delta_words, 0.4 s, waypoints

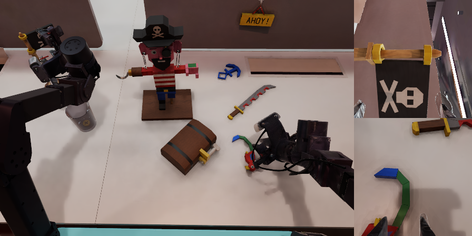R 246 641 318, -36 74 57, 84 0 54, 28. L -380 445 553, -80 -2 60, 2 -100 -1, 69. Camera 690, -1 84 54, 100 1 0

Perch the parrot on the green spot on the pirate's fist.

R right 1 away 1 tipaway 0 close 1 L right 10 near 9 tipaway 0 open 1
